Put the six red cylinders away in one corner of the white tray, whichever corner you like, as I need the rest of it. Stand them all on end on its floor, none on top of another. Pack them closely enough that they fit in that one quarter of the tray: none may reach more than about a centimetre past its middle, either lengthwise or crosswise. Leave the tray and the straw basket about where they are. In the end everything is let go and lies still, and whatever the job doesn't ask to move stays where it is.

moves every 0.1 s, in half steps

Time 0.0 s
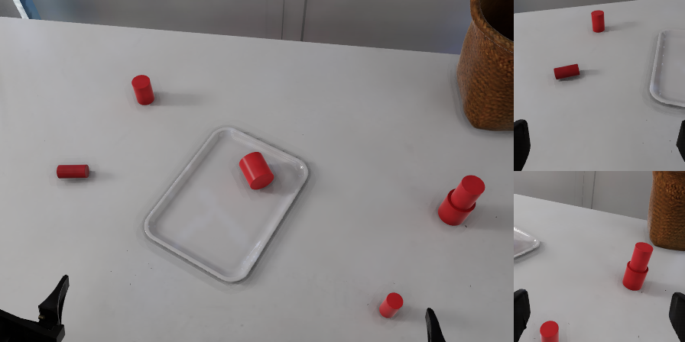C557 R562638292493527596599490510100 L425646306515539591598509480100

L509494505484502502494
L517486510468504501494
L538468522458508500490
L555456531453510497493
L568458537457508494489
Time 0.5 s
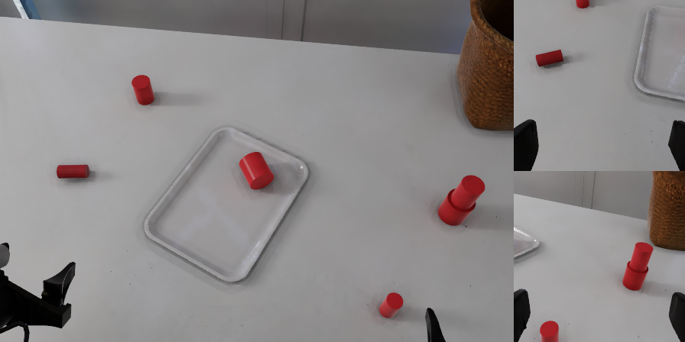C557 R562638292493527596599490510100 L429642308518557580596506474089

L570462541463504494492
L569466543468500497500
L547478529478500500500
L549486529480498500493
L556490535480494502493
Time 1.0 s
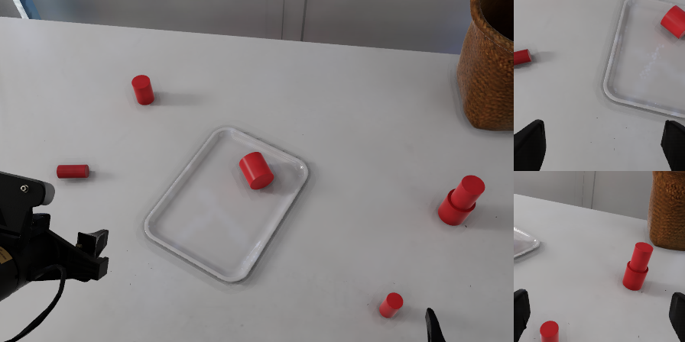C557 R562638292493527596599490510100 L443636316521573565596497472078

L569486543478492502500
L556486537484494502500
L556494537486490501500
L560502538484488504500
L571502545484484504500
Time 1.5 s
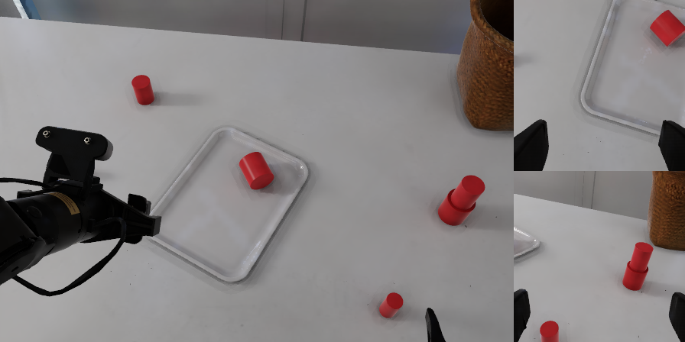C557 R562638292493527596599490510100 L456634325516581557597496478076

L554502535488488503500
L554508535490486505500
L560514538490482505500
L569518543491478507500
L554514535494482505500
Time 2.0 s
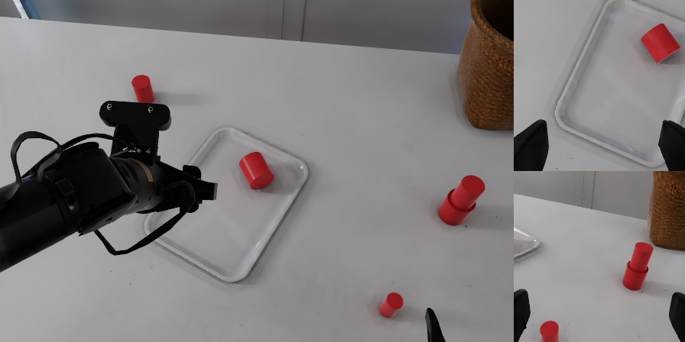C557 R562638292493527596599490510100 L468636333508585552599498489076

L552520533496480504500
L556526537499478506500
L564532542499474506500
L550524533498480504500
L545530532502478504500
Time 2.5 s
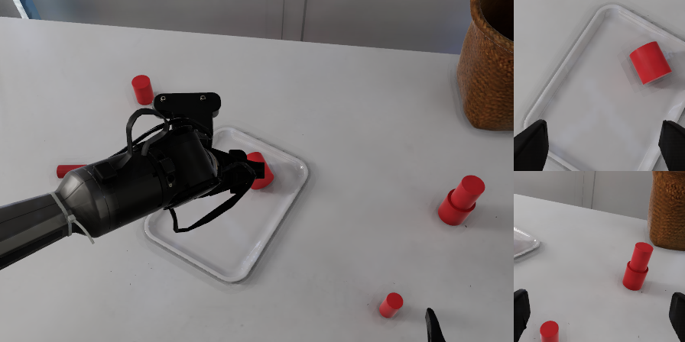C557 R562638292493527596599490510100 L479641340499586551600500502076

L550536533505474506500
L558544538507470505500
L543534530505476506500
L541538528506476503500
L543542530508474503500
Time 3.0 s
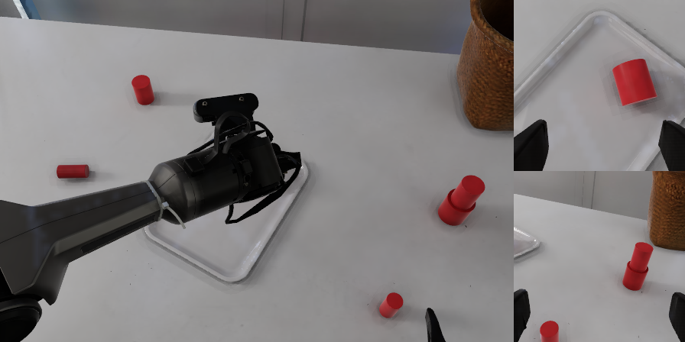C557 R562638292493527596599490510100 L489649347489584553598502517076

L545546532510472503500
L534540523508478503500
L526534518508480503500
L521528514510482501500
L519526512510484501500
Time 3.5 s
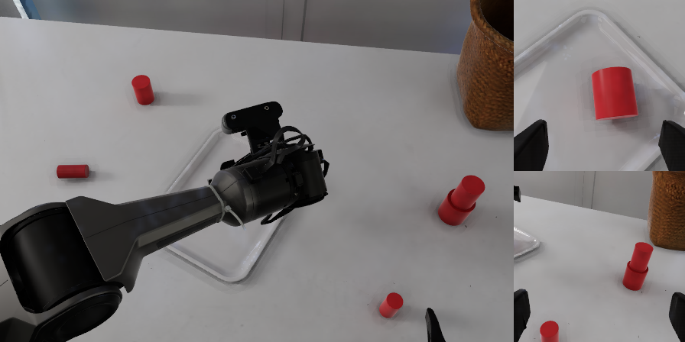C557 R562638292493527596599490510100 L498658352480581556595501533076

L515524511508486501500
L513518509506488501500
L511514507506490501500
L509512505506492503500
L509512505506492503500
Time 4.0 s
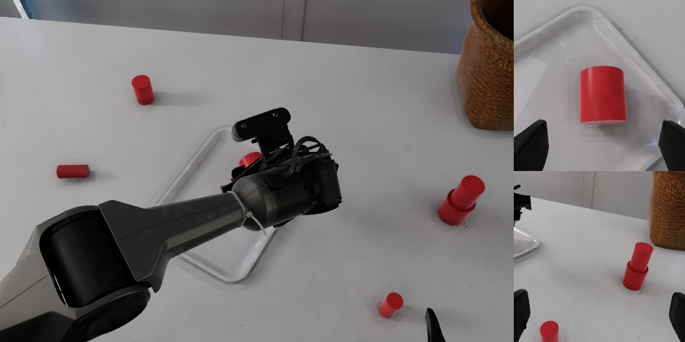C557 R562638292493527596599490510100 L500662354477579557592499539076

L509512505504492504500
L506512503504492502500
L502506502504494502500
hold
hold
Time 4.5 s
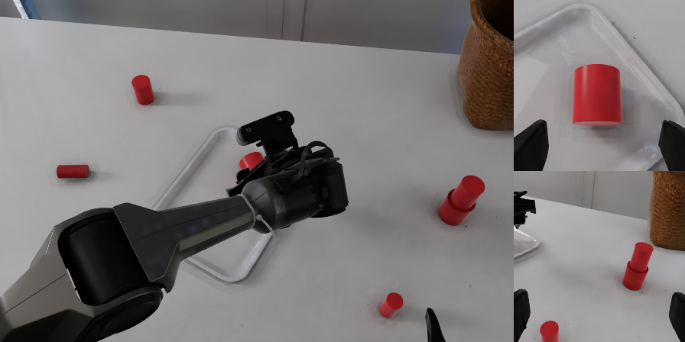C557 R562638292493527596599490510100 L502664355475578558591498541076

hold
hold
hold
hold
hold
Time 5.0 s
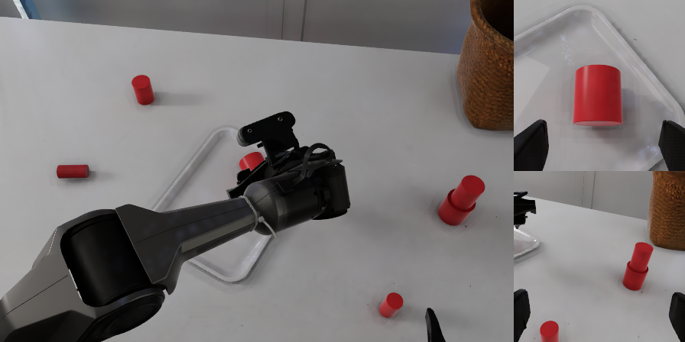C557 R562638292493527596599490510100 L501664355474577558591499542076

hold
hold
L493528511
L486554523
L487566527
L487568529
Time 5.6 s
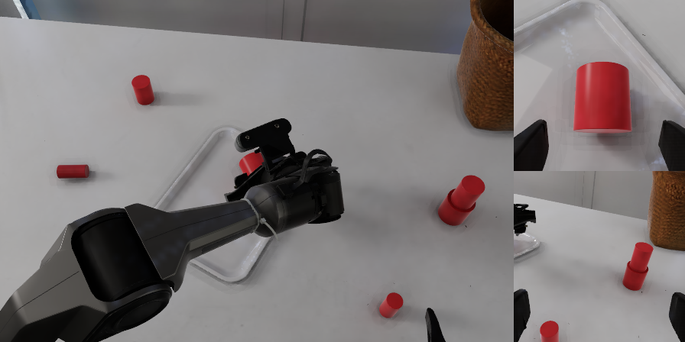C557 R562638292493527596599491510100 L500670357473577558591500542076

L490548523
L494532517
L497518510
L499510508
L498506504
